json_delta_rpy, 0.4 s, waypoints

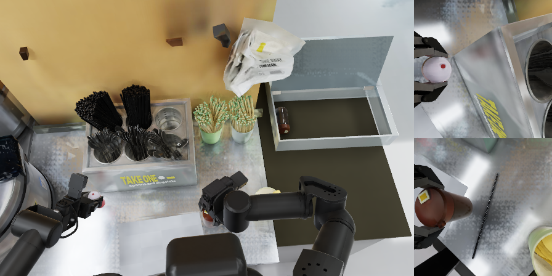R 303 -25 133, -11 14 -98, -81 -59 0, 59. L 402 388 118, 53 -23 -81, -41 -91 -1, 42. Camera -28 -10 1388, 45 -2 -89, -7 -100 -1

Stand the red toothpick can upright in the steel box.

{"right": {"position": {"x": 55.1, "y": -66.1, "z": 78.0}, "rotation": {"roll": -6.4, "pitch": -9.7, "yaw": 8.4}, "grip": 0.17}, "left": {"position": {"x": -20.1, "y": -79.0, "z": 73.8}, "rotation": {"roll": -0.7, "pitch": 0.6, "yaw": -4.4}, "grip": 0.00}}
